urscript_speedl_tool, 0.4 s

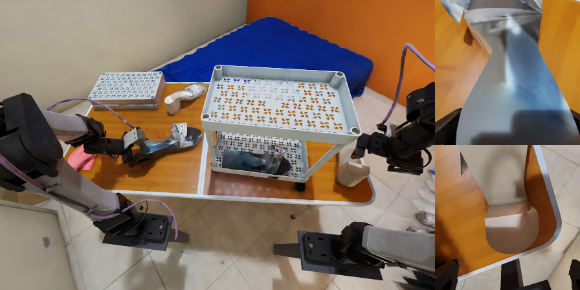R 428 485 214, 6 100 5, 89 -4 -46, 89. L -302 576 327, 68 68 27, 36 0 -93, 76. Camera 620, -5 86 51, 100 5 0

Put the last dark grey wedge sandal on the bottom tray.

speedl(in_tool([0.000, 0.000, 0.000, 0.00, 0.00, 0.00]), a=5) # right
rq_move(0) # right
speedl(in_tool([0.000, 0.000, 0.000, 0.00, 0.00, 0.00]), a=5) # left
rq_move(151) # left
